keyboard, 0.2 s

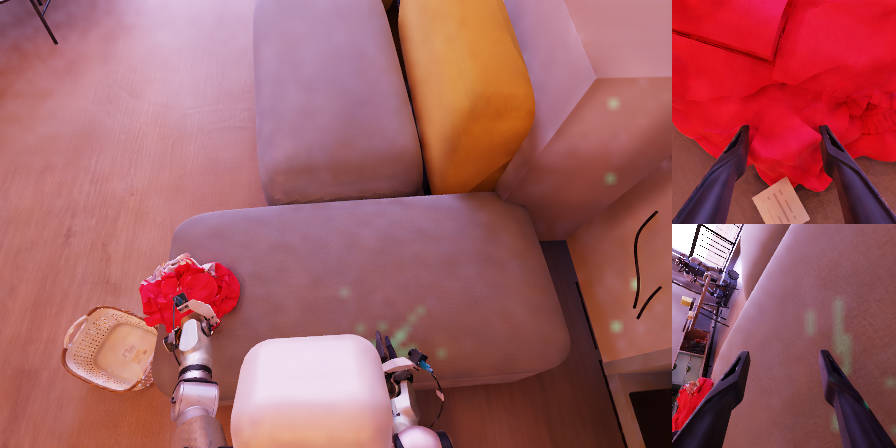R 120 1058 197, -13 27 95, 59 80 -14, 43. L -378 1084 258, -31 82 49, 84 1 53, 43. Camera 1120, 0 90 44, 100 0 0

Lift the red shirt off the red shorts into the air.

L> f1
